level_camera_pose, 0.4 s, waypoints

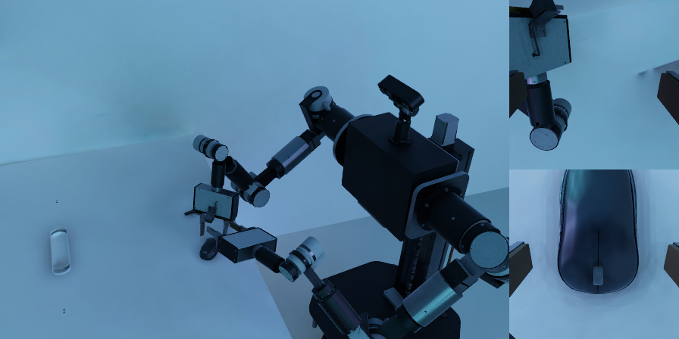R -137 1202 1373, -10 97 -23, -92 0 40, 74. L -96 1037 1216, -62 16 77, -78 -25 -58, 74. Base. Camera 1255, 0 56 83, 100 0 0
R466801593490597477408500540074 L476759554438516577422475442074 B500500500

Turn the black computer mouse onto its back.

R466805594490597477408500540074 L476759554438515577423475442074
